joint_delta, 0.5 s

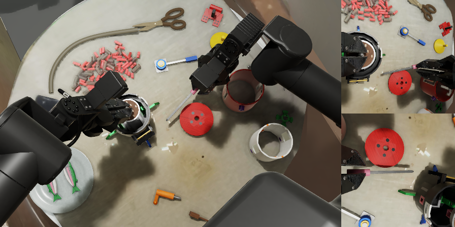R joints 2 -33 8 -110 39 8 88, 362 -213 69, 2 35 -94, 98 17 9, 14. L joints -81 37 -97 -107 49 46 -29, 407 -13 152, -2 -51 -86, -100 3 0, 9. Camera 182 20 1005, 17 -13 -98, -61 -79 0

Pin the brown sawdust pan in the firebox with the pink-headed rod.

R448511506565432557490486 L500500500500500500500491
